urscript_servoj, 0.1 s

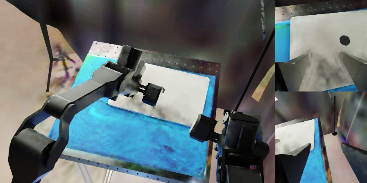R joints 28 138 112 -9 1 17, 582 61 102, 74 37 -57, 30 -93 -22, 68. L joints 11 134 105 -24 1 -2, 579 359 40, 59 9 -80, 20 -98 3, 67. Camera 146 2 762, 47 39 -79, 63 -78 -1
servoj([0.4905, 2.4010, 1.9614, -0.1626, 0.0233, 0.2911]) # right
rq_move(53) # right
servoj([0.1904, 2.3392, 1.8295, -0.4237, 0.0189, -0.0303]) # left
rq_move(56) # left

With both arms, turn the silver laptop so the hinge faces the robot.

servoj([0.5025, 2.5182, 2.0993, -0.1762, 0.0059, 0.2921]) # right
rq_move(51) # right
servoj([0.2591, 2.4009, 1.9694, -0.3982, 0.0794, -0.0822]) # left
rq_move(52) # left
